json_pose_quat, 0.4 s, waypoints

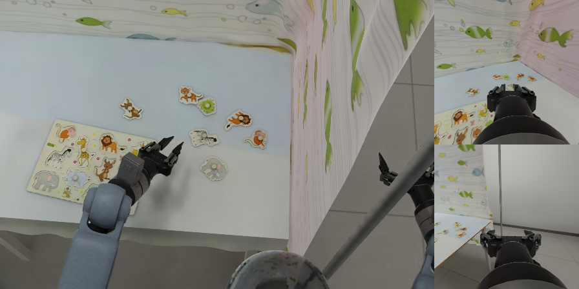R 541 -337 133, 93 25 -27, 26 -97 -1, 103. L 530 213 104, 77 -38 -51, -45 -89 -1, 28. Camera -64 61 1425, 41 3 -91, 8 -100 0
{"right": {"position": [0.541, -0.337, 0.133], "rotation": [0.082, -0.790, -0.102, -0.599], "gripper": 0.103}, "left": {"position": [0.530, 0.213, 0.104], "rotation": [0.110, 0.844, -0.203, 0.484], "gripper": 0.028}}

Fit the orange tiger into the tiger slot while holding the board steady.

{"left": {"position": [0.673, 0.231, 0.059], "rotation": [0.130, 0.864, -0.375, 0.309], "gripper": 0.027}}
